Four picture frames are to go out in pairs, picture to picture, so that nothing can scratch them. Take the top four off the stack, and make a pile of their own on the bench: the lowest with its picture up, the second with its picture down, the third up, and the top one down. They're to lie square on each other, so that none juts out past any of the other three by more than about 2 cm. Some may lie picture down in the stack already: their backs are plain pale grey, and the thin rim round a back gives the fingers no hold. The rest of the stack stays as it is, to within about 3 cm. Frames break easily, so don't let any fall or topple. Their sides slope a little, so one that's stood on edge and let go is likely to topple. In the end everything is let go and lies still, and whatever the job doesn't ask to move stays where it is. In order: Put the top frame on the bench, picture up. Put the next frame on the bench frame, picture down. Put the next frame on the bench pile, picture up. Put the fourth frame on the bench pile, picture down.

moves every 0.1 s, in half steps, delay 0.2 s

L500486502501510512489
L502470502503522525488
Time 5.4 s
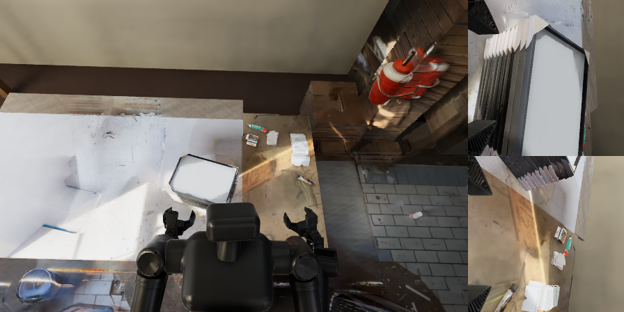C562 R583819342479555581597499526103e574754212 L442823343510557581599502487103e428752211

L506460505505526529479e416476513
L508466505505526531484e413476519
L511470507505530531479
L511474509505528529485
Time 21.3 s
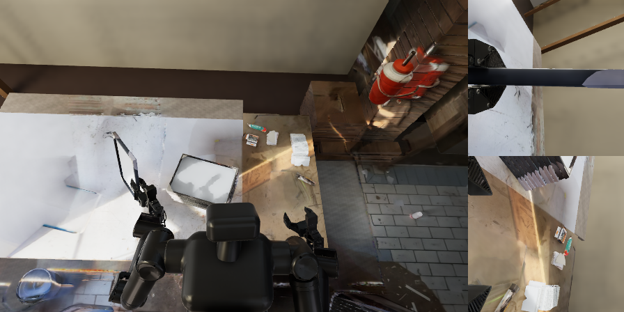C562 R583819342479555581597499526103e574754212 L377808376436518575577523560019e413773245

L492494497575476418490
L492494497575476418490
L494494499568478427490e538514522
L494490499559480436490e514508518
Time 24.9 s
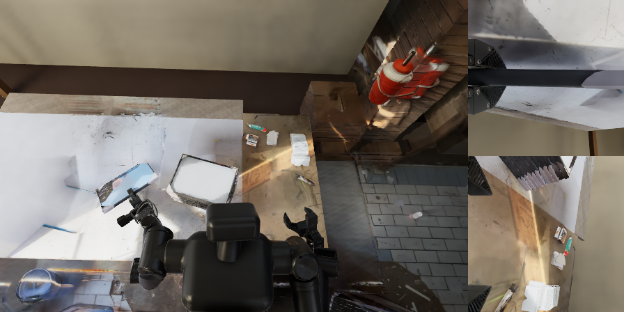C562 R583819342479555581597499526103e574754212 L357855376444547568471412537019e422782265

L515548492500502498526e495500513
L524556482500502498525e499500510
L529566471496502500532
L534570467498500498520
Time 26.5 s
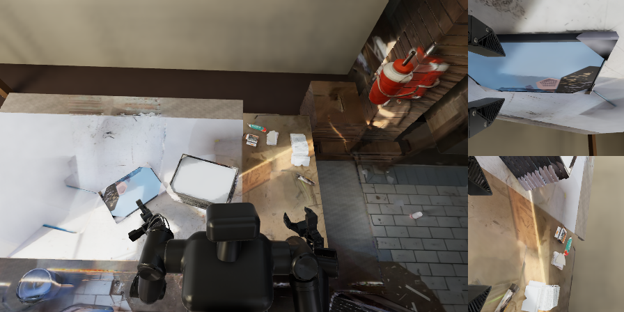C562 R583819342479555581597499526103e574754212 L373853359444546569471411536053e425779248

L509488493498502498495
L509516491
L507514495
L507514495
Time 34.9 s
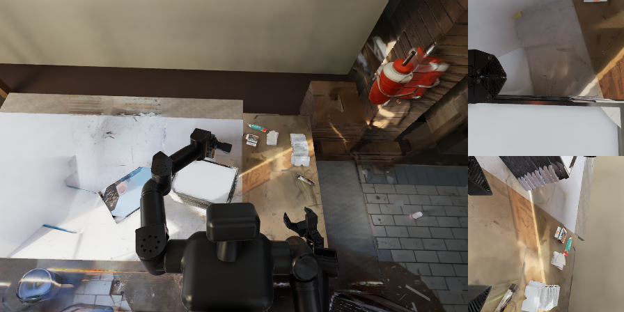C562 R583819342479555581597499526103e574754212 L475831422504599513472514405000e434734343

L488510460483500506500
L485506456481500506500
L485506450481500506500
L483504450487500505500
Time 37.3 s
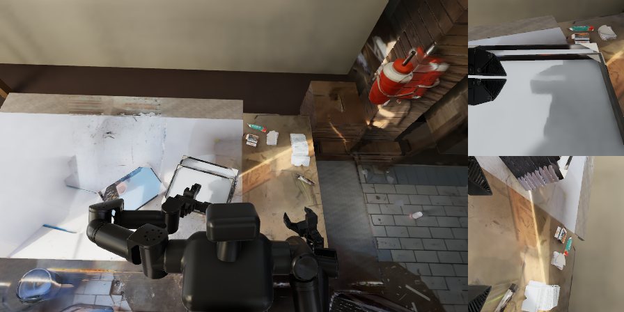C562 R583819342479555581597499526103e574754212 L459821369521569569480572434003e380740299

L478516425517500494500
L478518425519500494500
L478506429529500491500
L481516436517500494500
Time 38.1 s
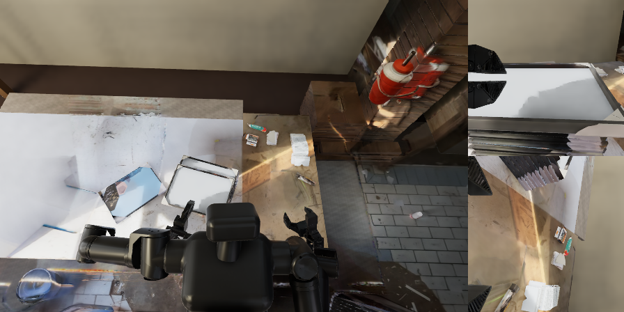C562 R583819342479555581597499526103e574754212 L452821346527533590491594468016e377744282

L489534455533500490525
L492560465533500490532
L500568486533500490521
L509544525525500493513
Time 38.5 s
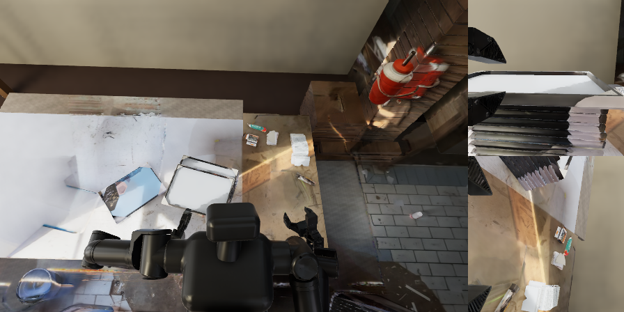C562 R583819342479555581597499526103e574754212 L450828338529514595496599487045e382752278

L515522544512500497505e531536495
L516502552508500499500e518520498
L508502539
L509500531
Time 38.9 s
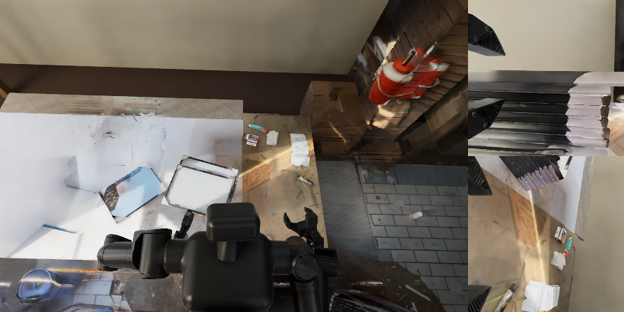C562 R583819342479555581597499526103e574754212 L452833344529501596500600499058e389761277

L509496529
L507496525
L506496521
L504496521
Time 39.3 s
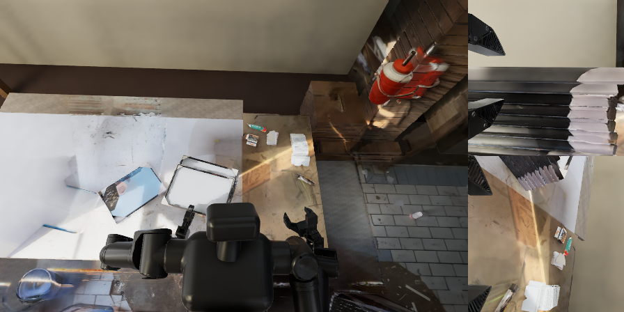C562 R583819342479555581597499526103e574754212 L453834349529501596500600499058e390763278

L504496519
L506498519
L506498517
L503496512
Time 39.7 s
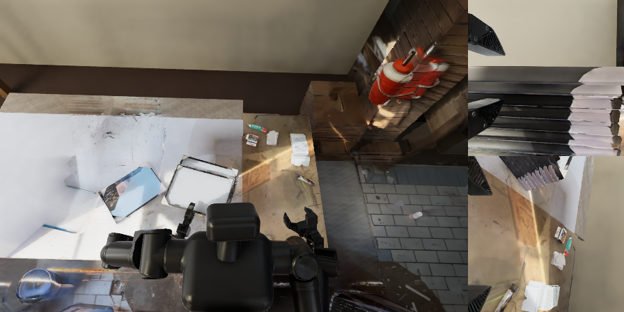C562 R583819342479555581597499526103e574754212 L454834352529501596499600499058e391763279

L499496506
L500498504e501502492
L500498504
hold
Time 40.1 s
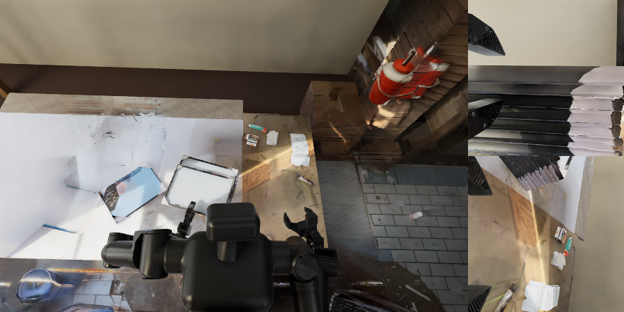C562 R583819342479555581597499526103e574754212 L455833353529500596500600500058e391763280

hold
hold
hold
L500500500500500500460
L500500500500500500460
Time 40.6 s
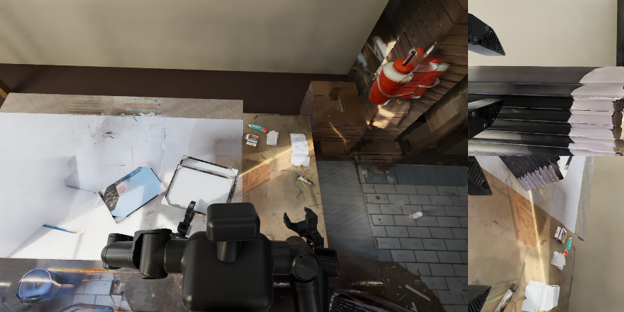C562 R583819342479555581597499526103e574754212 L455834353529500596500600500058e391763279

L500500500500500500460
L500500500500500500469
L500500500500498500481
L498502500500498500483
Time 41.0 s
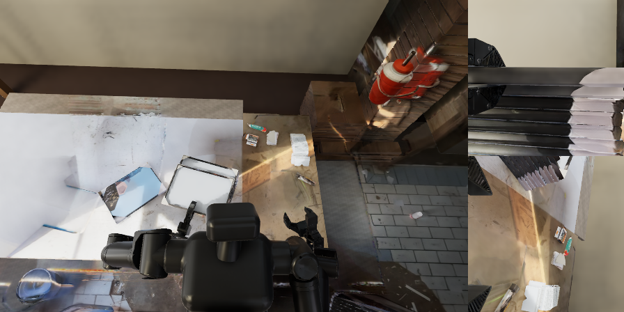C562 R583819342479555581597499526103e574754212 L455833353529500596500600500019e391764279

L498502500500500500483
L498502500500500500483
L492476501
L486452502
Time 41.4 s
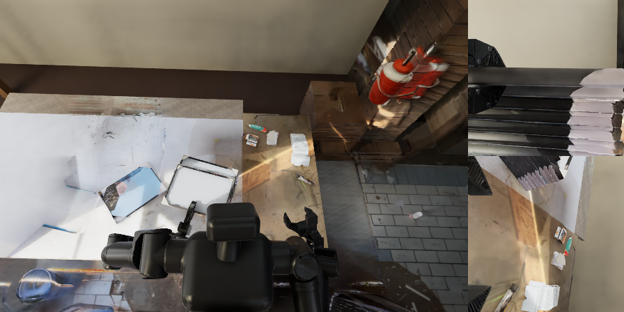C562 R583819342479555581597499526103e574754212 L455833353529500596500600500019e390763279

L460448512502492500490
L443454522504484498490
L445466522504484498490
L447472520504480498490
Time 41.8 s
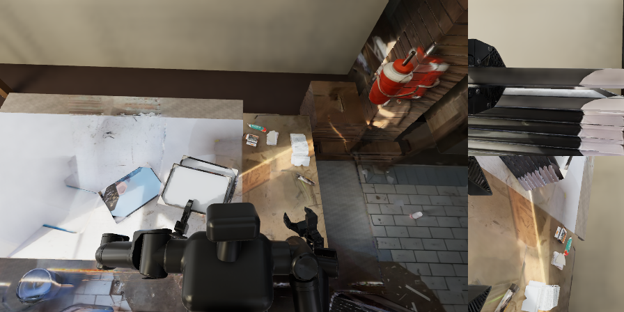C562 R583819342479555581597499526103e574754212 L447827355522502597499600498019e387759278

L439478524504472498490
L449480521504476498490
L451480521504478498490
L443482524504474498490
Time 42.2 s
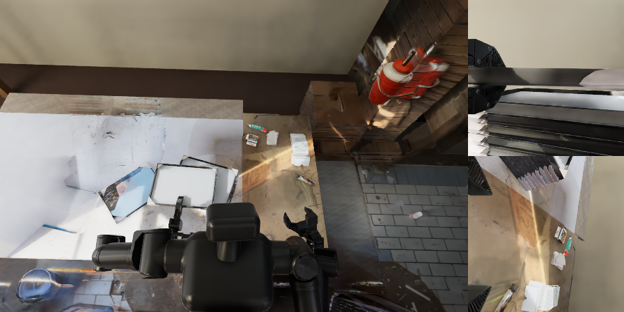C562 R583819342479555581597499526103e574754212 L435825359506503600499600498019e385757277

L449482523504478498490e504506480
L451482521504478498490e504506478
L440488518502474498490
L439488522502476500490
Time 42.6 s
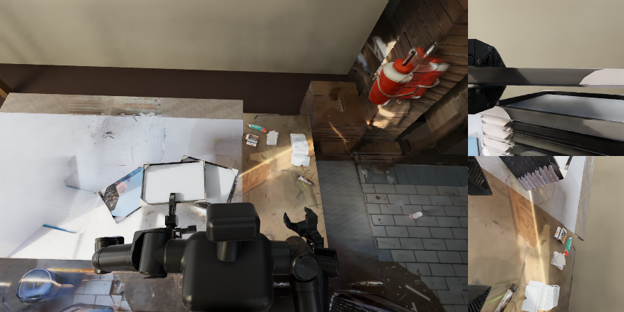C562 R583819342479555581597499526103e574754212 L424824362489503599500600497019e385757275

L439486526500478500490
L433488527498476498490
L435488525498476498490e501502490
L435488525498478498490e501500490
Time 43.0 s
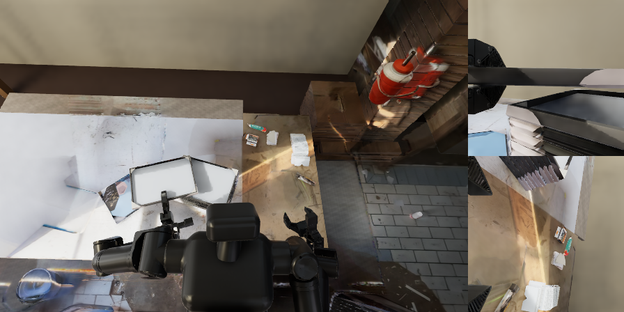C562 R583819342479555581597499526103e574754212 L412825365474507596501600493019e386758274

L435492523494478495490
L433492525494478495490
L431488527496482498490
L427490526494486497490
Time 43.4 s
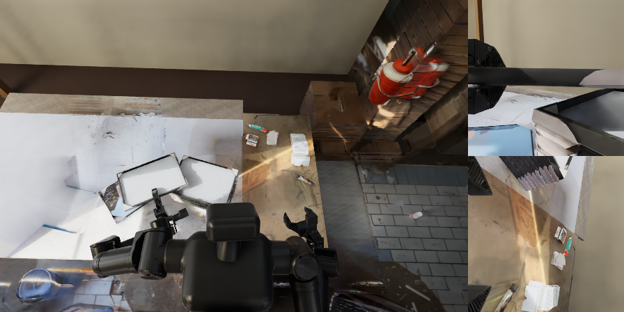C562 R583819342479555581597499526103e574754212 L397826369457515589506599487019e385757273

L423492526492486495490
L453484523500492498490
L455490521500494498490
L445506520494492495490
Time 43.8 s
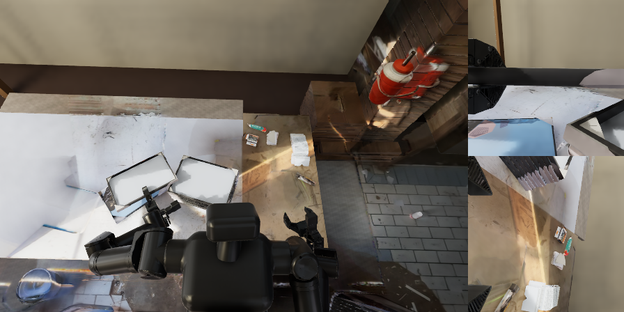C562 R583819342479555581597499526103e574754212 L385828372450522584511597481019e383754275

L425508522492488495490
L429510524493490493490
L433516523491492493490
L437514521493494493490
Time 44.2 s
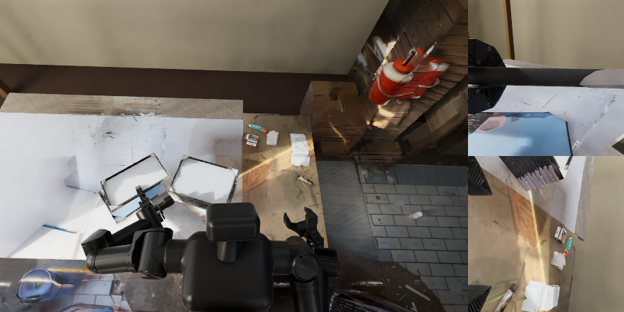C562 R583819342479555581597499526103e574754212 L374833373446531578518595474019e381751276

L458502520
L466500516498498498490e500500498
L470506515496498496490
L470508513498498498490
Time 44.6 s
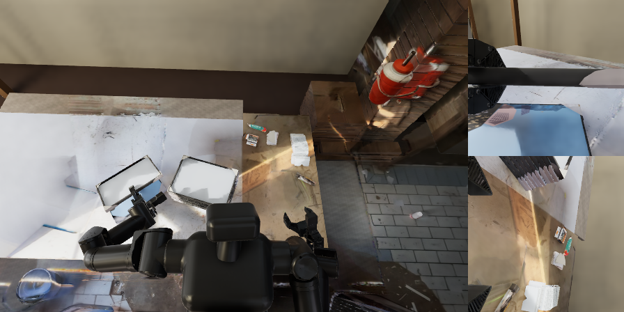C562 R583819342479555581597499526103e574754212 L364838376445541573525591468019e380749278

L475506511498500498490
L483500512
L485496510500500500490
L485498510
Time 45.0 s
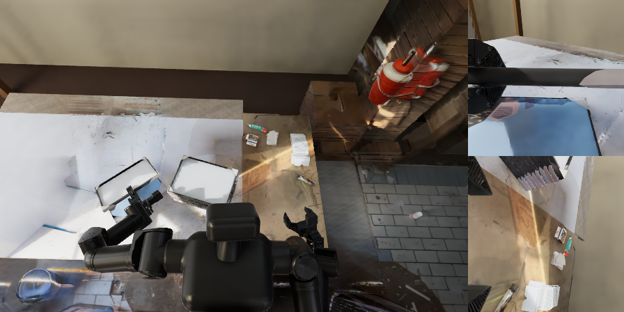C562 R583819342479555581597499526103e574754212 L359842376446545571528589465019e380749278

L485496512500500500490
L485496512
L489496513502500500490
L493494511
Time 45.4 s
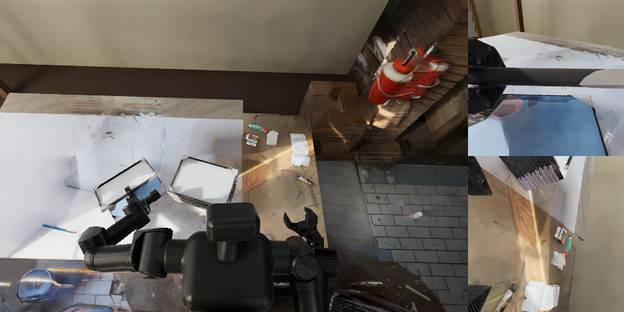C562 R583819342479555581597499526103e574754212 L357843376446547570529588463019e380749278

L499492510
L501490510
L499488510
L499488508
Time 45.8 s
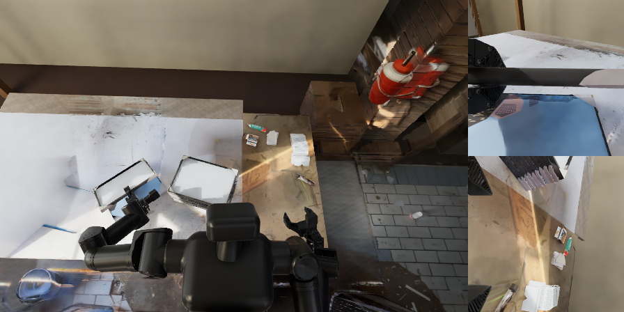C562 R583819342479555581597499526103e574754212 L355844377446548569530588463019e380749279

L499488508
L499490508
L499494506
L500496504
L500496502
hold
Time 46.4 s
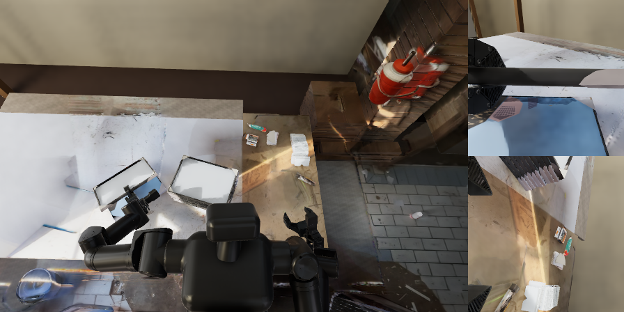C562 R583819342479555581597499526103e574754212 L355843377446547570529588463019e380749279

hold
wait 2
L500532500
L500562500
L505556494
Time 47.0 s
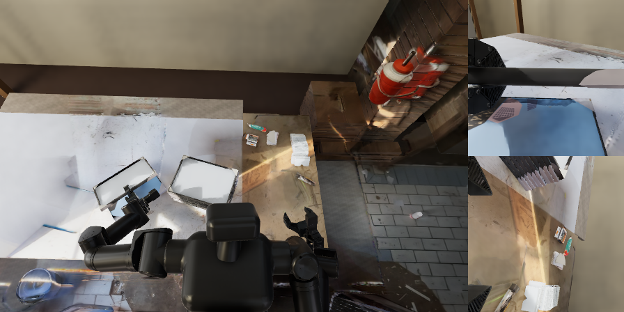C562 R583819342479555581597499526103e574754212 L355843378446545571528589465019e381750279

L506540497496498498504
L502530502
L511546491500500500526
L520556478500500500526
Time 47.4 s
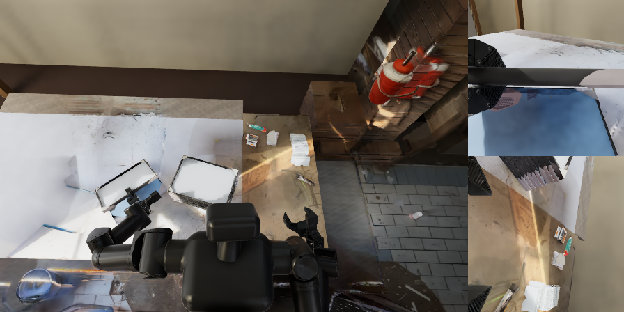C562 R583819342479555581597499526103e574754212 L355853378445547569529588464019e385757280

L532566465498500498532
L537568460496500498519
L526548469496500498511
L525544471
